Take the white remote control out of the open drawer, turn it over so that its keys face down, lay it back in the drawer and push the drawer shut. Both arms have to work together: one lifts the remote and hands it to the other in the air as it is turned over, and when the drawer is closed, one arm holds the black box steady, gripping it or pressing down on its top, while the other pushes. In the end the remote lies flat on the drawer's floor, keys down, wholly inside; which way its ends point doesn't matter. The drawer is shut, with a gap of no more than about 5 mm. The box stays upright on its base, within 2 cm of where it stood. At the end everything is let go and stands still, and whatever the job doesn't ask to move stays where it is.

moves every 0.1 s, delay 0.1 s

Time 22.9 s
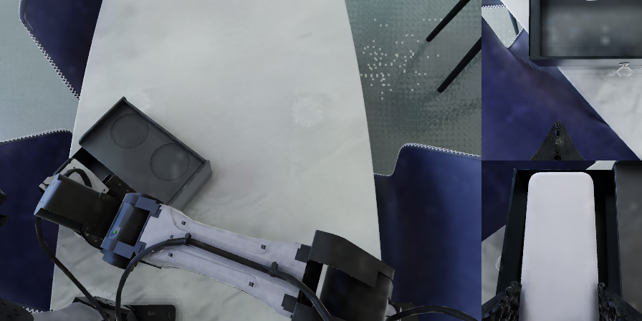C570 R436652289449578537560501580049 L397651279526588539578505438000

R498512505 L509507497498499493500
R499507503 L508504497499499494500
R499502502 L506501499499499496500
R499498501 L506500499500500496500
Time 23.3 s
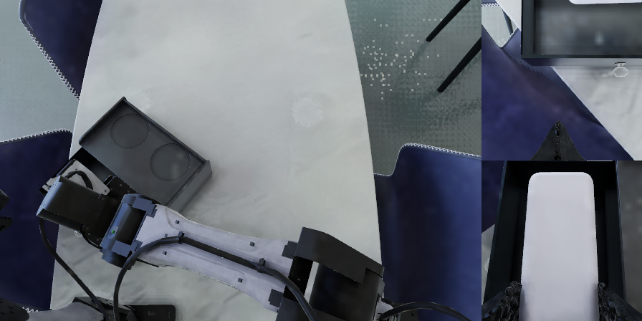C570 R436655289451578538561499579049 L398653279528588538578502438000

L506499500500500497500
L505499500500500497500
L504499501
L503499501
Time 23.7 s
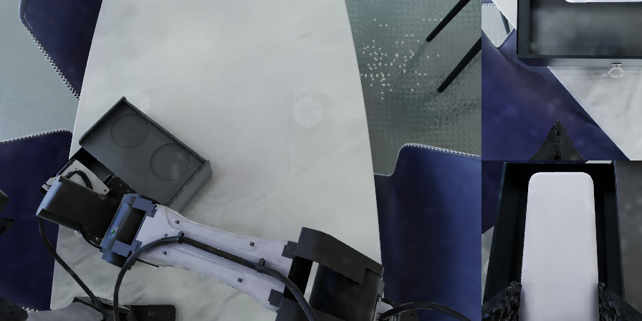C570 R435655290451578539561499579049 L399653278530588538578500438000

L501499501
hold
hold
hold
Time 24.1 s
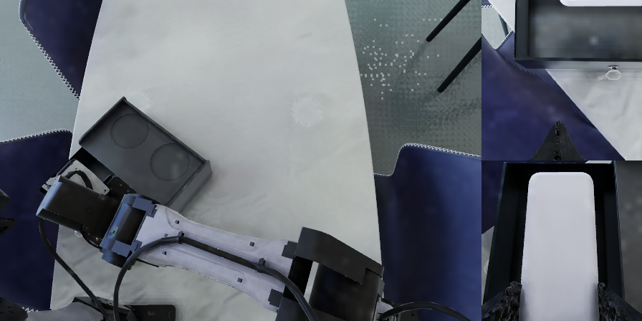C570 R435655290451578539561499579049 L400653278531587538578499438000

hold
R500509497500501501490
R499519495
R499531495
R500538495
R500530498
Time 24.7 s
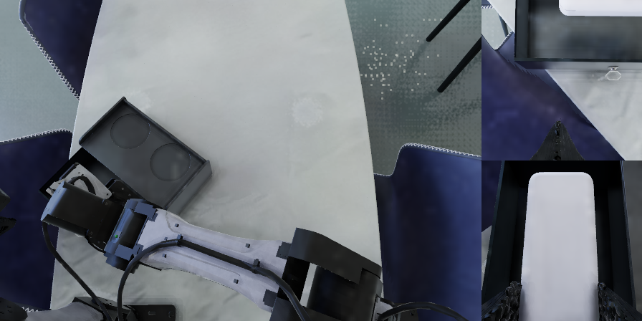C570 R435660289451578539562500579049 L400653278531587538578499438000

R500526500
R499520500
R499520500
R501522499
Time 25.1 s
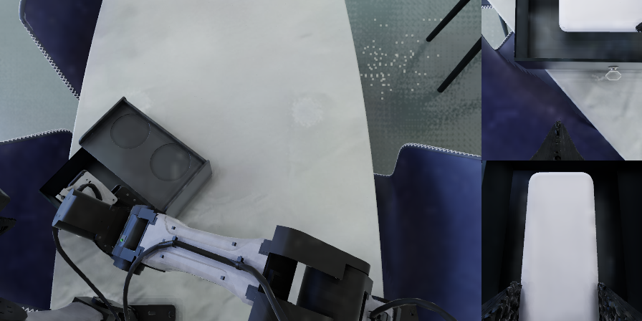C570 R435667289450578539562500579049 L400653278531587538578499438000

R502517499
R502515499
R502514499
R502516498
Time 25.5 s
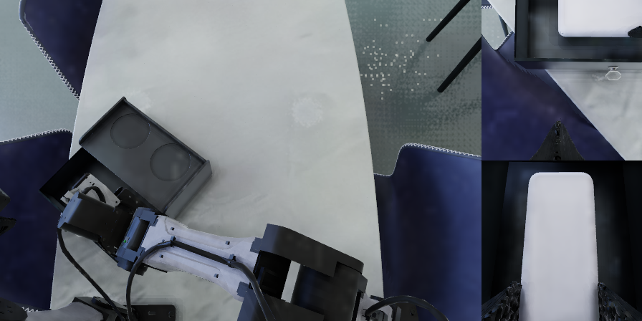C570 R435670289450577539562500579049 L400653278531587538578499438000

R504518498
R504519498
R504516498
R503512498
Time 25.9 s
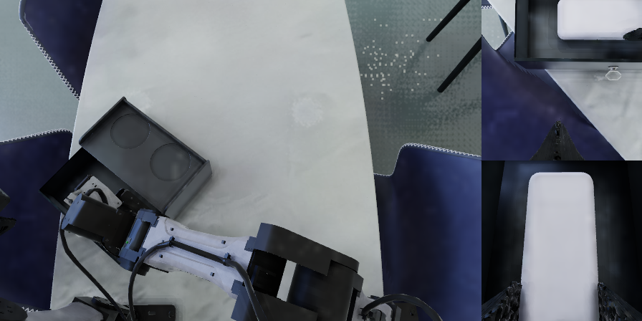C570 R435673289450577539562500579049 L400653278531587538578499438000

R503509498
R503508498
R504508498
R504509498
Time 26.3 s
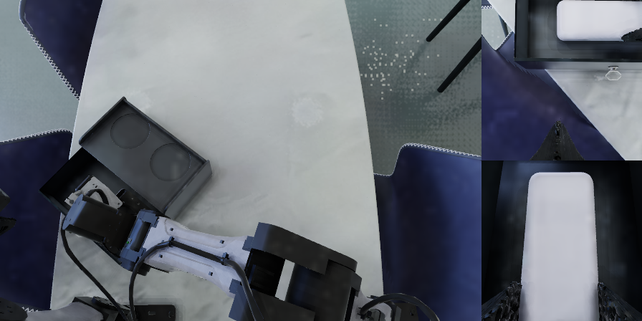C570 R434674289450577539562500579049 L400653278531587538578499438000

R504508498
R502506498
R501502499
hold
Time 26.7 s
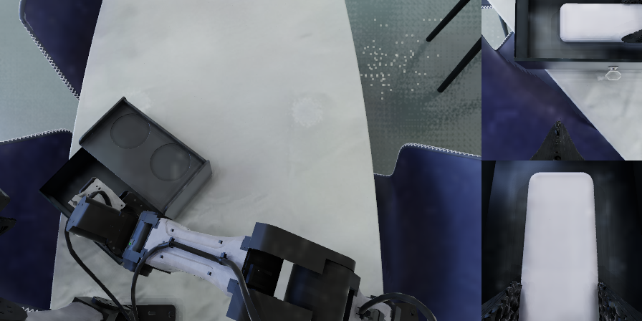C570 R435676289451578539562500578049 L400653278531587538578499438000

hold
hold
R500500500500501500514
R500500500500501500509
R500500500500501500508
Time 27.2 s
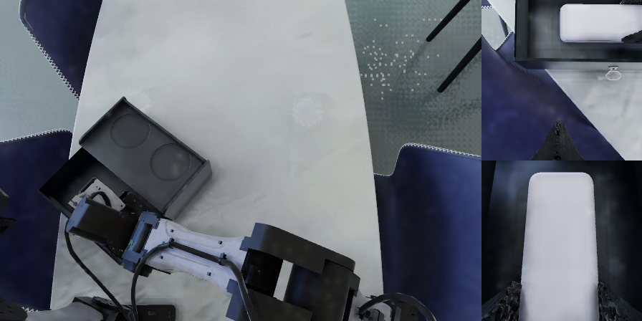C570 R435676289451577540562500578054 L400653278531587538578499438000

hold
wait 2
R500496497
R498491495
R497475495
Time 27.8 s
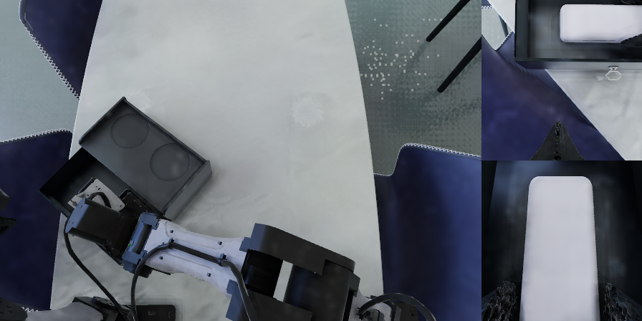C570 R435675288450577540563500578059 L400653278531587538578499438000

R497459495
R497441498
R498428499
R501425499
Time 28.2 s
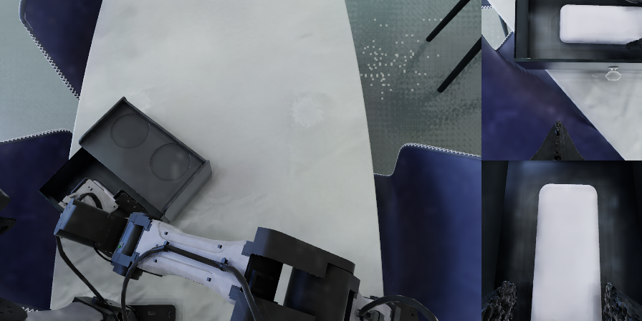C570 R434670287452579539563499578059 L400653278531587538578499438000

R505430500
R508451500
R509470499
R509481499
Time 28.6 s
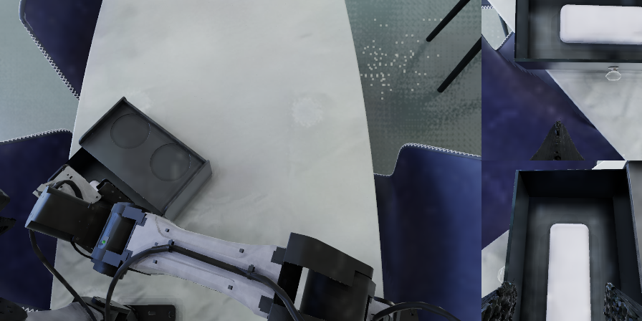C570 R432655287450577540563500578059 L400653278531587538578499438000

R507481500
R504479501
R503478501
R502478502
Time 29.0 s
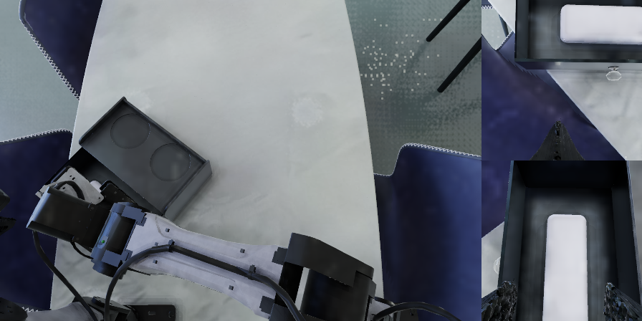C570 R434656287453579539563499578059 L400653278531587538578499438000

R501479502
R500487502
R500496501
R500504501
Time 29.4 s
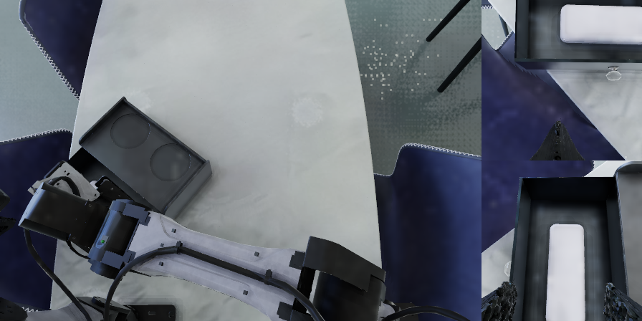C570 R434649287450577540563500578059 L400653278531587538578499438000

R501506500
R500505500
R500505500
R500505500
R500504500
R500505500
R500504500
R500504500
R506502505500497499480 L503504500
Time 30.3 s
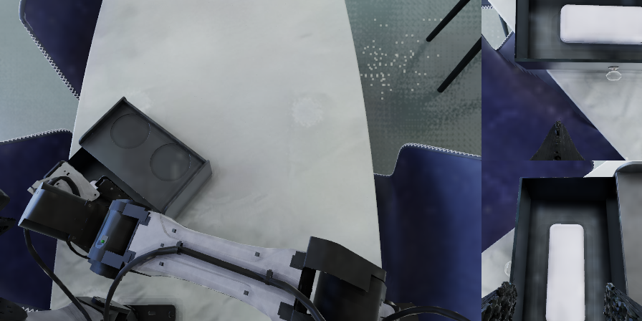C570 R434649287450577540563500578059 L400653278531587538578499438000

R512499512500494500480 L506507500
R526496525501486501471 L513516500
R538489536501480503480 L520525500
R542484543502474507471 L524529500
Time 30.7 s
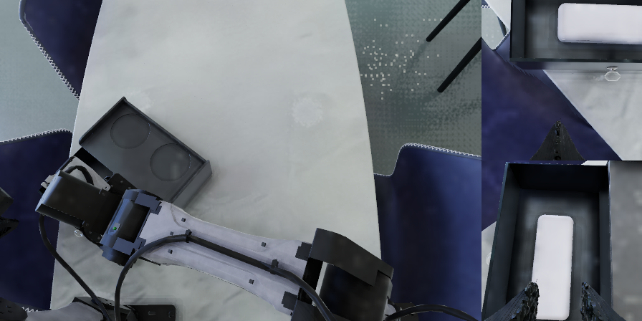C570 R440652292452580536559498581025 L401655278533587537578497438000

R538482542504469511480 L522527503501499503500
R534495536504466511494 L515526504502498504500
R532508530504464510500 L509526504502498504500
R521510519503468509500 L503528504502498504500
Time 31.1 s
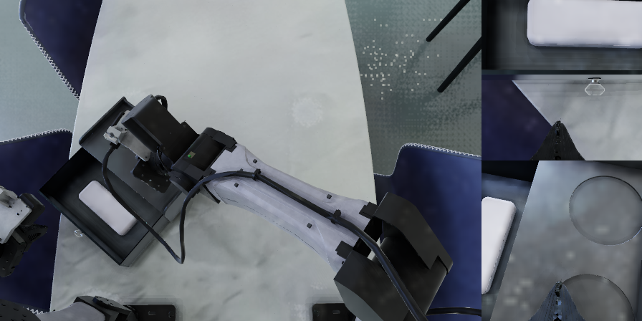C570 R457651311443578527543500590000 L409664277535587536578495437000

R512509510503472509500 L500529505502498504500
R500508498501479507500 L500521505502498503500
R493510491500484505500 L500514504
R492510489498489503500 L501508504
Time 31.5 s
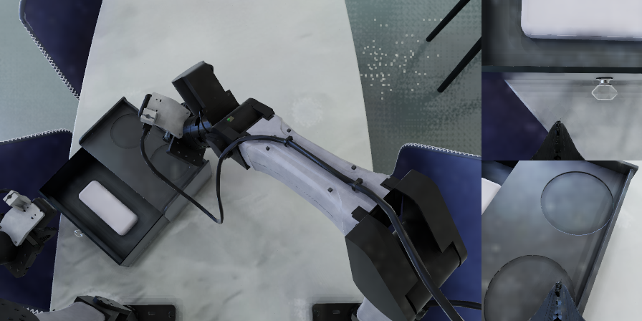C570 R465652318435574518525498597000 L409670277532587538578498438000

R493509492498492503500 L503507502
R494509493498494502500 L505507501
R495510494497495502500 L506507501
R496508495498496502500 L505505501
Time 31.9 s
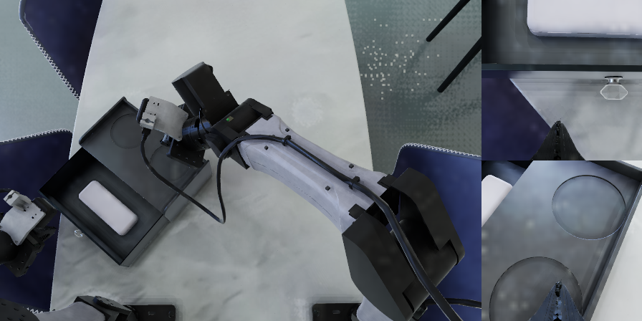C570 R464652317433573515520499598000 L409672278530587538578500438000

R498505496498498502500 L502502501
R499502497
hold
hold
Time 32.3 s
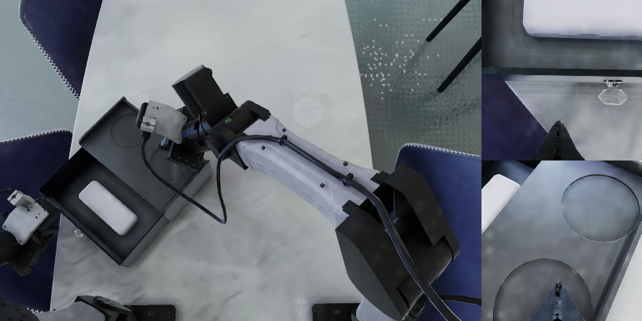C570 R463654316431572511517501599000 L409672278530587538579499439000

hold
hold
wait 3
R500506500 L502500502
R500512500 L503500503
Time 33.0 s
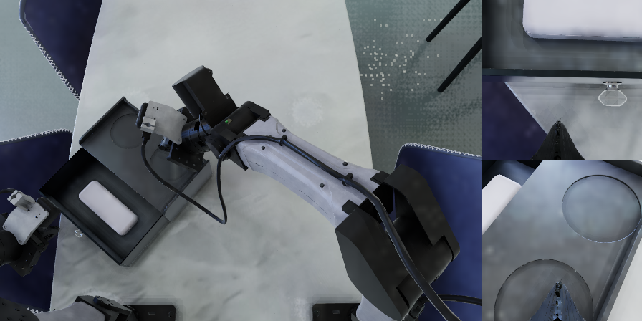C570 R463654315431572511517501599000 L410672278531587538579499439000

R500515501 L504500505
R500515502 L504499506
R499513503 L503499507
R499511503 L503498507
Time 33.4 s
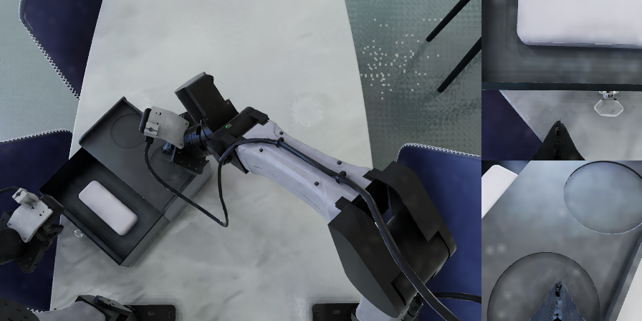C570 R463658315432572511517501599000 L411673279532587538579498438000

R499510503 L502498508
R499510502 L502497508
R499510502 L500496506501499503500
R499510502 L498496504502499503500
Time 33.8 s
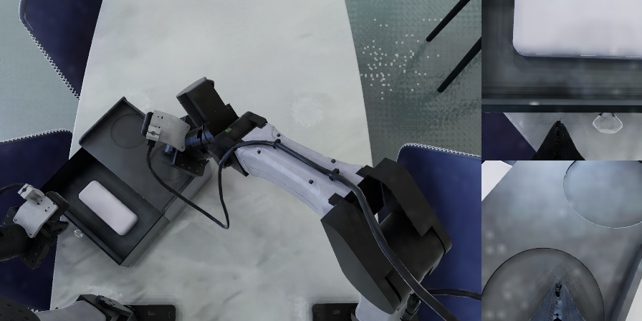C570 R463661315431572511517501599000 L413674281533587537578496438000

R499508502 L497496503502499503500
R500508500 L496496503502500503500
R501508499 L496495502502500503500
R502508499 L497495502502500503500
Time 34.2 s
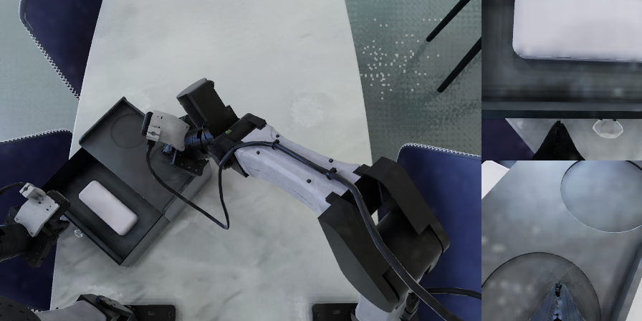C570 R462661316430570512517500599000 L413674281533587537579497438000

R502508499 L497496502
R503508499 L498497502
R502508499
R503508499
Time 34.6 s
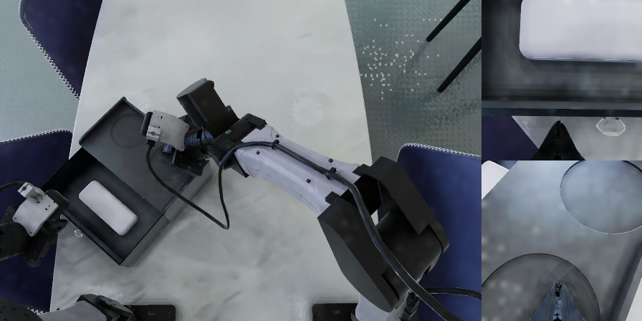C570 R462661316430570512517499599000 L413673282531587538579499438000

R503508499498501497500
R503508498498501497500
R503507498498501497500
R504507499498501497500
R504507499498501497500
R504508499499501497500 L503500504
R503509498 L506500508
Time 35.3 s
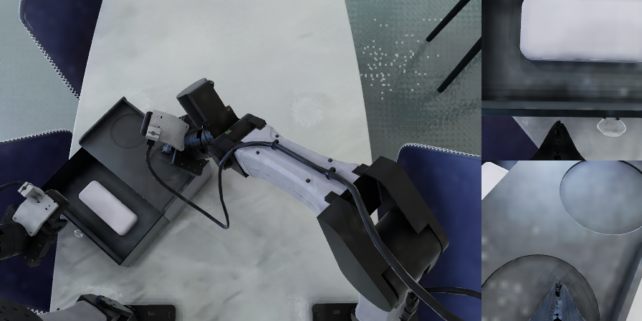C570 R462661316430570512517499599000 L413673282531587538579499438000

R503509499 L508500511
R503509498 L510501512
R503509498 L514501517
R503509498 L519501522
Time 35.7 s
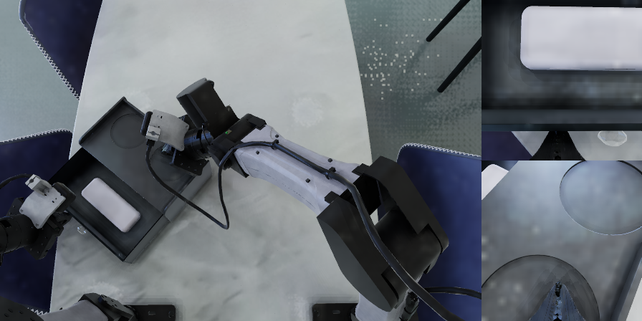C570 R462661316429570512517500599000 L415672286531587538578500437000

R503509498 L521501526
R503509498 L520501528499497499500
R504509498 L518502529499496499500
R503509498 L517502528499495500500
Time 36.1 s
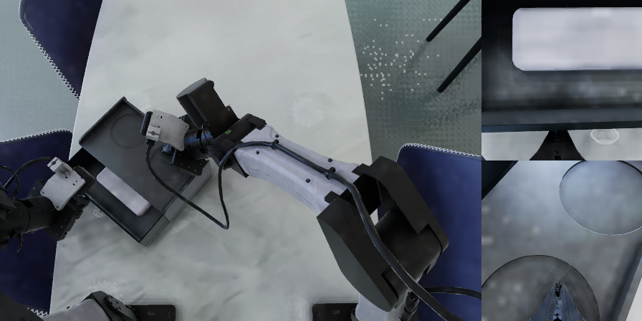C570 R462661316429570512517500599000 L424672294532587537576499435000

R504509498 L508502521500495501500
R503509498 L505503519499495501500
R503509498 L503504517499495502500
R503509498 L504504518499496502500
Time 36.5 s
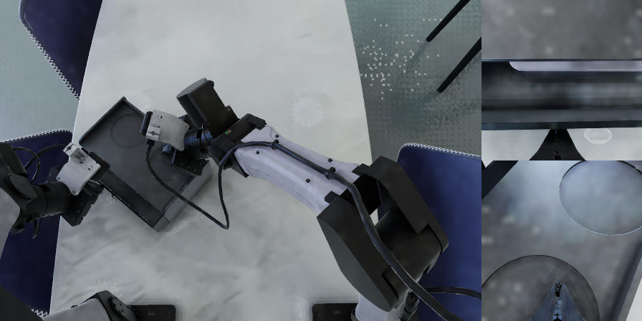C570 R462661316429570512517500599000 L430672300533586538577498436000

R504509498 L502504517499497502500
R504509498 L499504515499497502500
R503509498 L497504514499497503500
R503509498 L496503515500498504500
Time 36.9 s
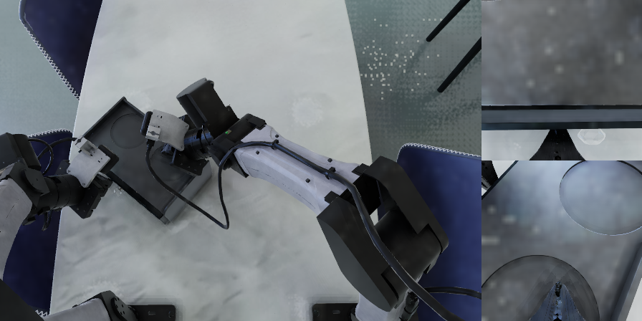C570 R462661316429570512517500599000 L433672303534586537578496437000

R503509498 L495502515501498504500
R504509498 L494502515501498504500
R503509498 L494502516501498504500
R503509498 L494502515501498504500
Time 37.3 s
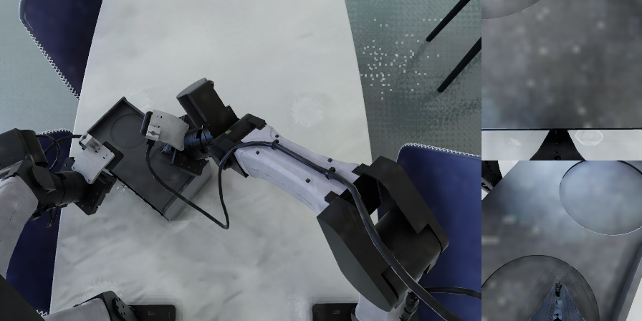C570 R462661316429570512517500599000 L435672304534587537578496438000

R504509498 L492502514501499504500
R504509498 L491500513501499503500
R504509498 L491500513502499503500
R504509498 L491499513502499503500
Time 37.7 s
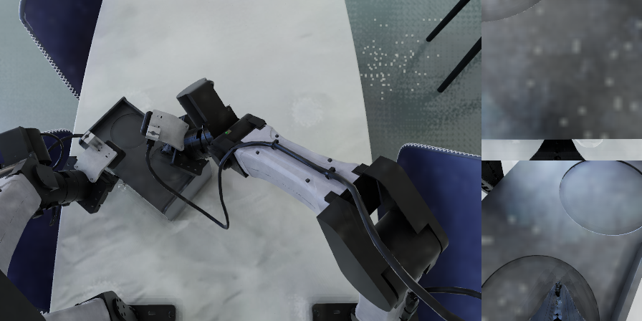C570 R462661316429570512517500599000 L436673305533587536579496438000

R504509498 L492499513502499503500
R504509498 L492498512503500503500
R504509498498500497500 L495498510503500503500
R504508498 L497498508503500502500
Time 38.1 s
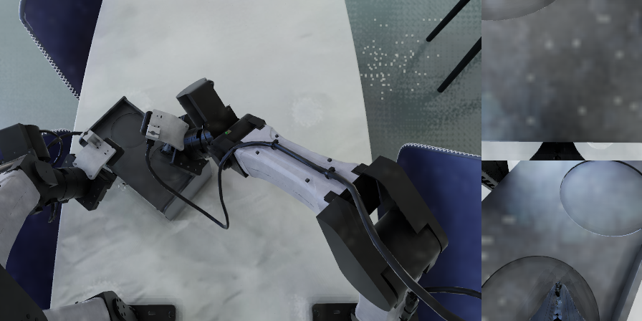C570 R462661316429569513517499599000 L434673306532588536579496439000

R504508498 L498498505
R504508497 L499498504
R504508497498500498500 L500499503
R504508497498500497500 L500499502
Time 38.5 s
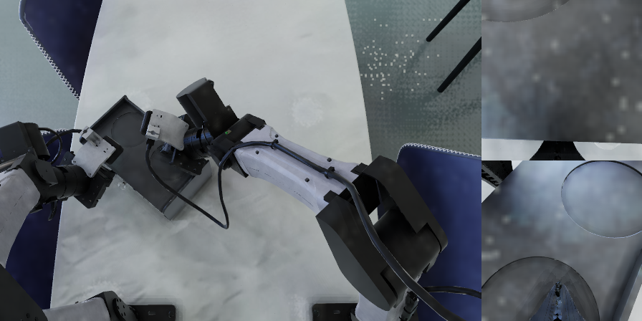C570 R461661317429569513517499599000 L433673307530588537579499439000

R504508497498500497500
R504508496498500497500
R504508497498500497500
R504508497498500497500 L496499493
R504508497498500497500 L490499486
R504499497498500497500 L486495479500501499516
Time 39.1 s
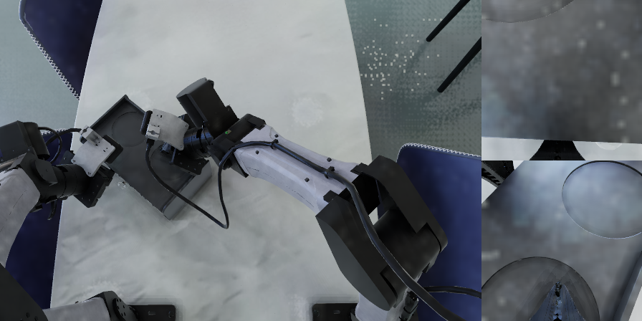C570 R461661317429569513517499599000 L433673308530588538579500439000

R504490497498500497500 L484492473499501500516
R506477495498500497516 L487480469498502500540
R507464494498500498516 L491469467497503499532
R514454488500500499540 L493462465496504498540
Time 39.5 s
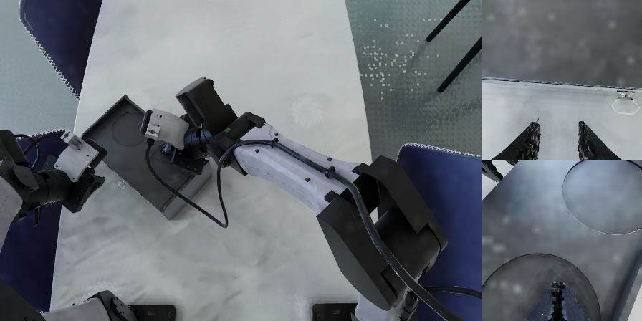C570 R462662316431572512518501598010 L426669306528586543581503441036

R519444482502499501532 L496462462494504497533
R524433478504499503540 L502473462492504496536
R524426476506498506534 L508481464491504495521
R520431482507498507537 L512492468491503495508
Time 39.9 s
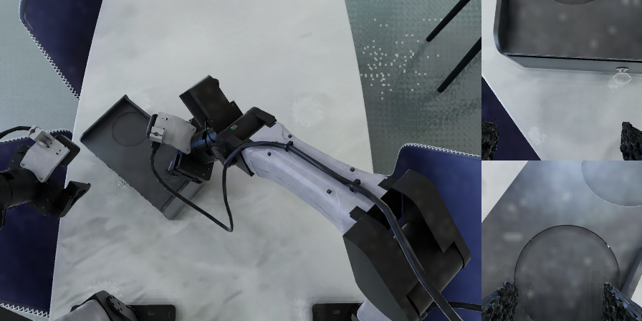C570 R469656310436577508519506598065 L419657302526586545580507440088

R516441487507498507521 L513498472492502495500
R509456493507497507509 L512500476493502496500
R504464496507497507500 L511500479494501496500
R500466498508497507500 L510500480495501497500
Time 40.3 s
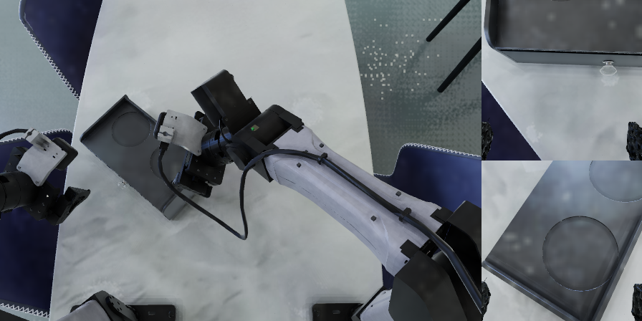C570 R474648306437577508520506598093 L420655300528586542579504439092

R498463500508497508500 L509500481495501497500
R497462501509497509500 L509501482495501497500
R497461502509497509500 L509504485495501496500
R496463502509497509500 L508505489495500496500
